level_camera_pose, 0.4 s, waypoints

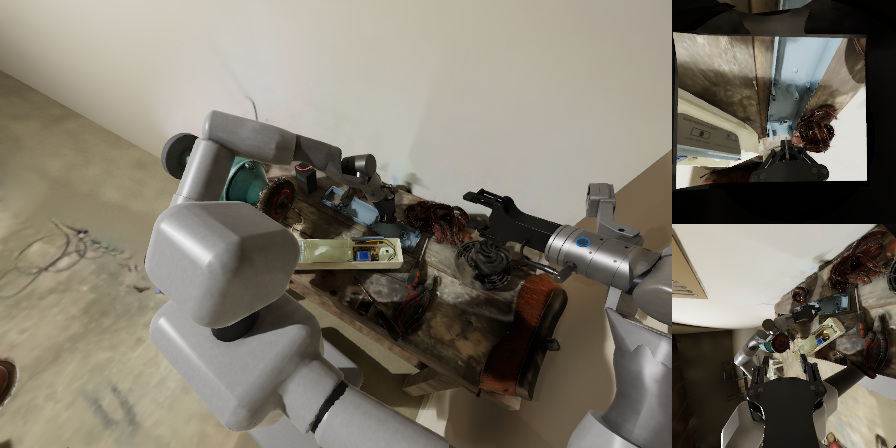R 252 393 304, -46 47 76, 38 87 -31, 58. L 184 705 508, 49 87 -4, 37 -17 91, 3. Camera 791, 0 82 57, 100 0 0
R563598326454547576538587469058 L546676377549587496537483591003

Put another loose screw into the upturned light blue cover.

L548676389553585510498490599000
